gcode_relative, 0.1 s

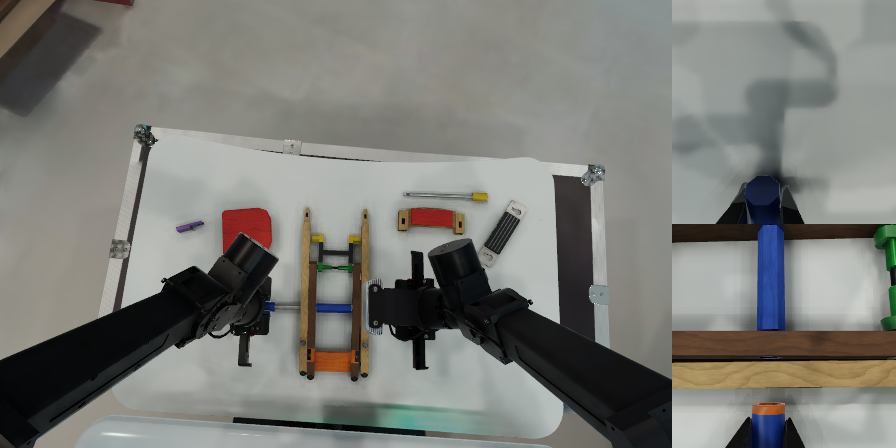R 257 -75 16, -3 58 -82, 100 4 0, 15. L 249 119 16, 1 -17 -99, 100 5 0, 15. Camera 226 3 759, 22 1 -98, 7 -100 0

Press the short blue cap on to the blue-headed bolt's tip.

T1 G91 G1 X0.3 Y1.3 Z-0.3 A0.0 B0.0 C0.0 S0.0
T2 G91 G1 X0.0 Y0.0 Z0.0 A0.0 B0.0 C0.0 S0.0
